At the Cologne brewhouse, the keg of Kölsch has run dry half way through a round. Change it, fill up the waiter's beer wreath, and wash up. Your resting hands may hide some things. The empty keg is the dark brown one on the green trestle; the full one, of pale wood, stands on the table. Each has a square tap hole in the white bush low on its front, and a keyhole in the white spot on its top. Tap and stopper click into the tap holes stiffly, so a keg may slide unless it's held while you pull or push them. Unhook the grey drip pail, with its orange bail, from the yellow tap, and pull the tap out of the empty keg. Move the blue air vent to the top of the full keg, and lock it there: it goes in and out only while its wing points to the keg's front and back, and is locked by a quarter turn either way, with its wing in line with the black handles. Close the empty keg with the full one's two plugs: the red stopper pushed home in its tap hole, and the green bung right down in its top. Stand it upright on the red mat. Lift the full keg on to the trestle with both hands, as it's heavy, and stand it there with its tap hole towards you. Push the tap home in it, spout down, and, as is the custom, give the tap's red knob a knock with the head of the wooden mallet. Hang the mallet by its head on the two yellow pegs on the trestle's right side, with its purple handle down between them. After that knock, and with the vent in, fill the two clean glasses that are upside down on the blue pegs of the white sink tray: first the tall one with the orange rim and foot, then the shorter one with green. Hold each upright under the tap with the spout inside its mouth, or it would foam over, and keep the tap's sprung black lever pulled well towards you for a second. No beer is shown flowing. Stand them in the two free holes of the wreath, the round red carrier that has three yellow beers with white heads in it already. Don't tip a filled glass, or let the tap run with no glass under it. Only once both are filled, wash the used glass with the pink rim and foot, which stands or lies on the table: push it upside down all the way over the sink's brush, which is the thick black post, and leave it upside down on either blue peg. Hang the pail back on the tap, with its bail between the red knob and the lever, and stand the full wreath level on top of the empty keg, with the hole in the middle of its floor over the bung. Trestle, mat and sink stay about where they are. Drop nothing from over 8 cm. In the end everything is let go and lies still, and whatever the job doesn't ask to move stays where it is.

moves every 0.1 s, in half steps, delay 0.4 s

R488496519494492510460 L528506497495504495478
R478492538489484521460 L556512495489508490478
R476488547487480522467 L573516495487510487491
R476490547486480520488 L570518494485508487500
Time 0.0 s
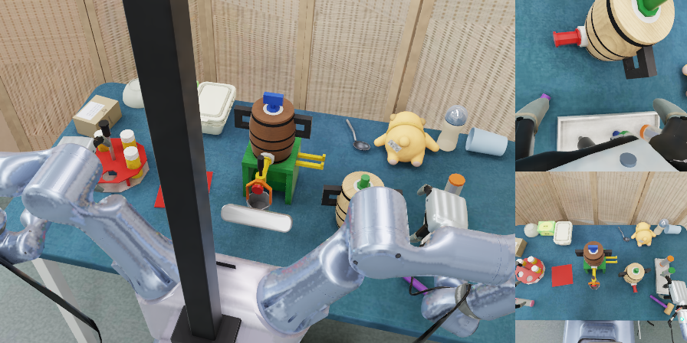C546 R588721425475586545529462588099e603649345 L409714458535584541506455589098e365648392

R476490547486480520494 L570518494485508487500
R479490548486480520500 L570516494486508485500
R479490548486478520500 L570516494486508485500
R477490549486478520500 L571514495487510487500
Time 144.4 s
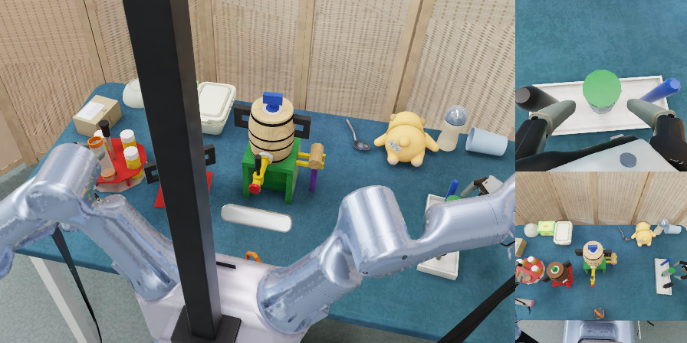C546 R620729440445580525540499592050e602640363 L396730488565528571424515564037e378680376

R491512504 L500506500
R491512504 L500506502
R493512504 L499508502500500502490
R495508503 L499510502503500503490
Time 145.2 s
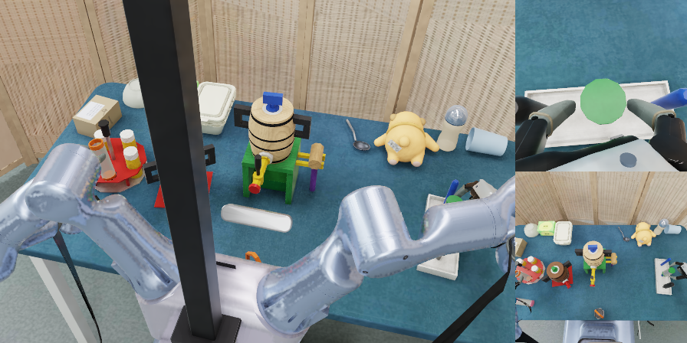C546 R617734441445579525540500592050e602643364 L395732488565527571425515564037e379682376

R500500500500500502494 L508512492506500509490
R502500500500500500494 L508512492506500507490
R502500500500500500504 L507512494505500505490
L505514495503500505490
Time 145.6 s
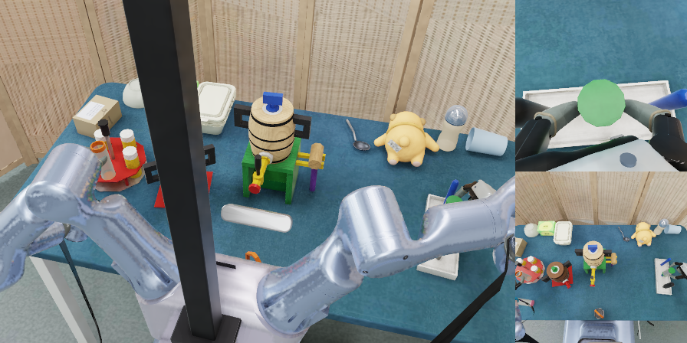C546 R616734442445580525541499591036e602644364 L396734488564527572424508564037e382685376

L503512497
L504512499
L504514499
L504512499502500501490
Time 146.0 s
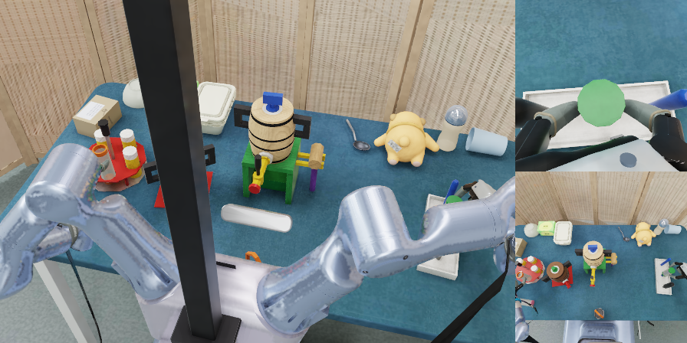C546 R616734442445580525540499591036e602644364 L397736487562527573423503564037e385688375

L504512499
L506514499e501502514
L506512499e497500515
L502508500
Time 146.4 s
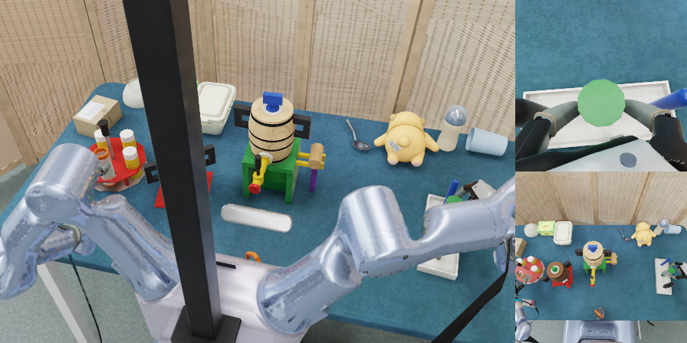C546 R616734442445579525540500591036e602644364 L397739486562528574423501564037e386689376

hold
hold
hold
hold
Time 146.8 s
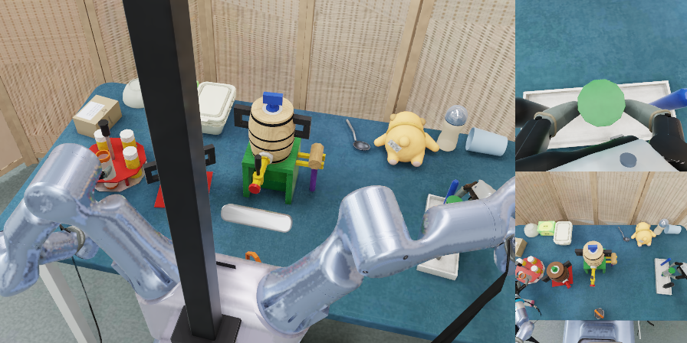C546 R616734442445579525540500591036e602644364 L398741486562527574423500564037e387690378

hold
R500470500 L501502498500502502521
R500440500 L502504500500500502521
R505448503 L500504500498500500512
R505444505 L502496501500500498505
R498436500 L499496502
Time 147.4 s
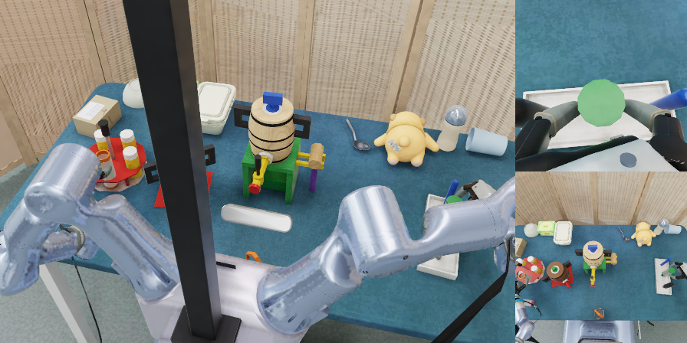C546 R616734441444579525540500591036e602643364 L398741486562527574423500564037e387690378

R503446503 L496498501
R503446505 L480492478
R499436502 L469482456
R503446503 L471490464e476474475
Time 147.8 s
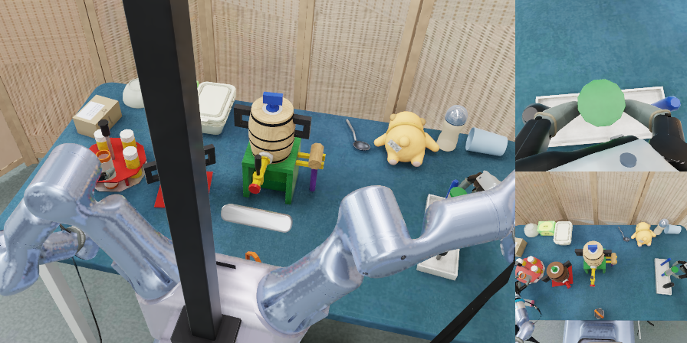C546 R616724441444579524541501591036e602634363 L398741486562528573424500565045e387689378

R480466503511494485500 L492492459495508497507e471466472
R451478501519486477500 L511488444491514490507
R437472505524486480500 L514488431487518489505
R444472505525488477500 L521488433487518489500
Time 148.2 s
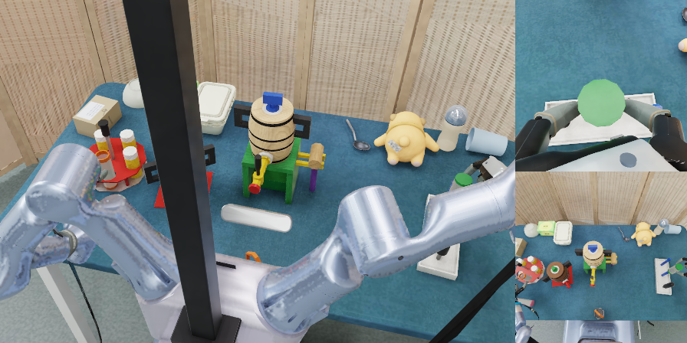C546 R616713441444579525541500591036e601625361 L394739482562527574423500564045e384686374

R437476505525486477500 L530484435487522489500
R437478503526486479500 L532484437485522487500
R437480503528486479500 L535480440485524487500
R436482501528486479500 L540478443484524485500
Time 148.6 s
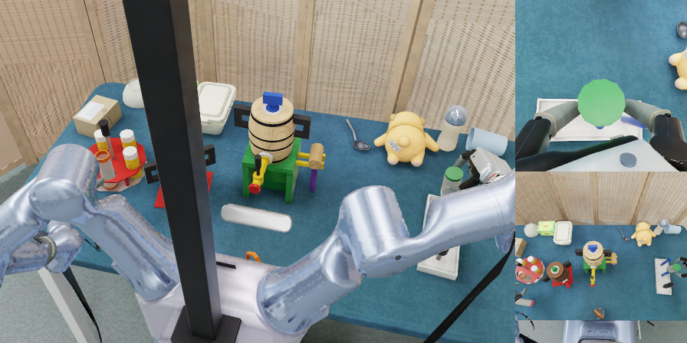C546 R608708441456585530530482594036e601624358 L396736471570526566430509571048e377677367

R434484499528486479500 L543476449483526488500
R436484499527486477500 L546472452483526488500
R434486497526486479500 L550468459483528488500e483432506
R434486497528484479500 L553468463483528488500
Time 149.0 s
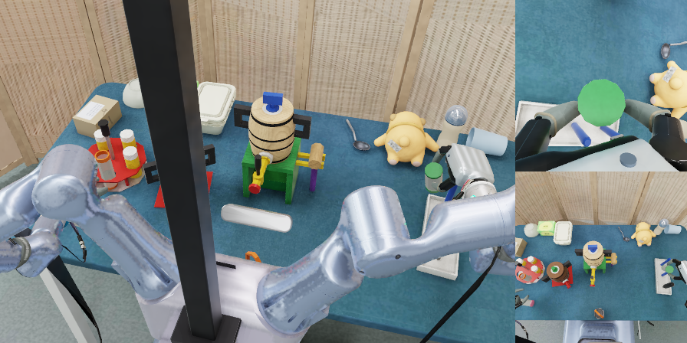C546 R596705441469585541515461591036e603630355 L403732459582523552443523579048e371664362

R440488498526486479500 L556464474485526489500
R448492496523488482500 L559464480485526489500
R460494497518490488500 L551468488487522491500
R462496497515492486500 L550468492488522495500
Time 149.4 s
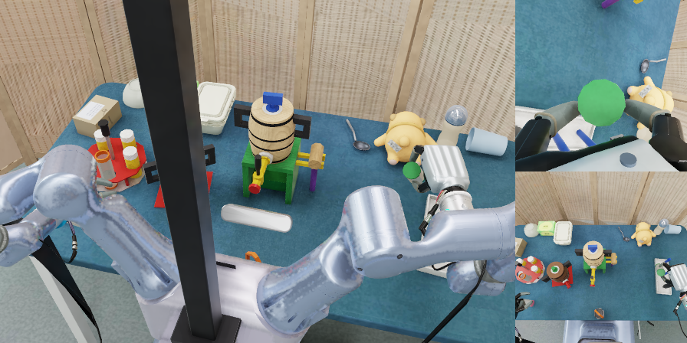C546 R584702441479581554497444583036e603641354 L413726451592519534462538584048e367650363

R462494495519492483500 L556464495486524493500
R457494494517490486500 L559460498487522491500
R457494494519490485500 L558464501488522495500
R453492495521488483500 L562462502486522495500
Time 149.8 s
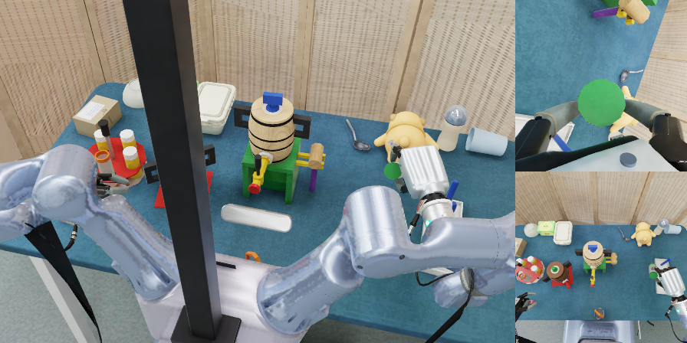C546 R574700440484575564483434573036e603650354 L424719447598514517478549585048e364639370

R460494495517490486500 L550468504491518496500
R453494495521488483500 L550470504491518496500
R445492493526486479500 L555468505489518496500
R436490489528484479500 L565462507489520498500
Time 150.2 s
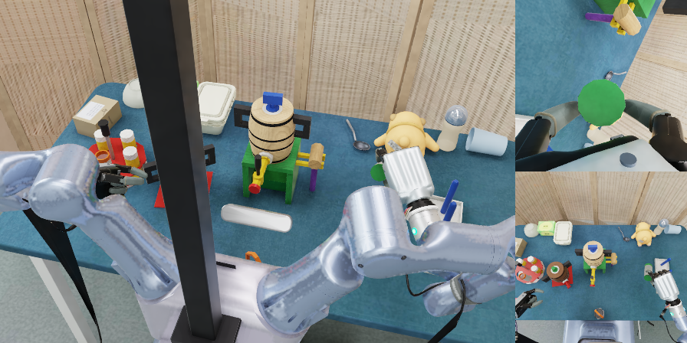C546 R568699439488569572472428564036e602656354 L433712447600509504492557582048e364632378

R438488488527484477500 L564464509487518499500
R438488488527482477500 L564466509487516499500
R440488488527482477500 L564466509490516500500
R440486488527484477500 L565468507488516501500
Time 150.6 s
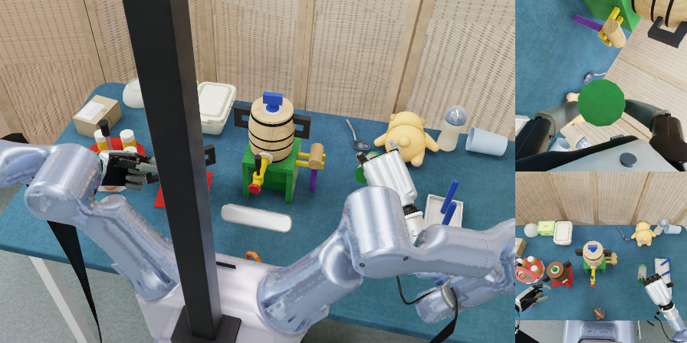C546 R557698438491557582455424547036e599663356 L446705449599504490505564577049e366626388

R439484486527484477500 L566468509488514501500e523488552
R441482485527482477500 L565468507488514503500
R443482485527482477500 L567470505491514504500
R442480483527482477500 L568470502489512505500
